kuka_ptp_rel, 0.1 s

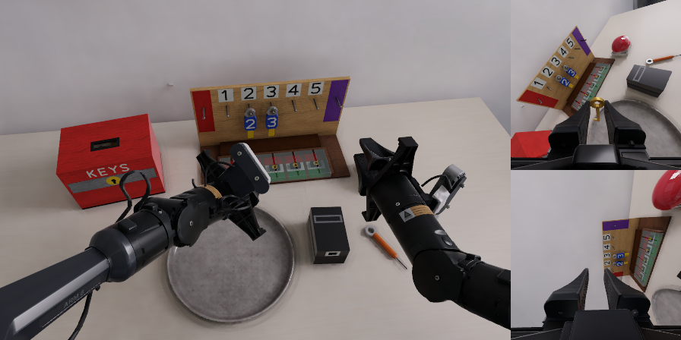R joints 23 75 -29 37 -40 70, 366 -199 261, 99 12 -10, -11 11 -99, 26. L joints -40 101 -63 -24 5 53, 380 -9 180, 62 -51 -60, -78 -48 -39, 24. Camera 14 24 698, 61 -7 -79, -12 -99 0

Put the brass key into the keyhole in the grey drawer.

R: GRIP(24.9)
L: PTP_REL {A1 -1.47, A2 1.45, A3 -1.90, A4 0.14, A5 -3.01, A6 -9.12}
L: GRIP(0.0)
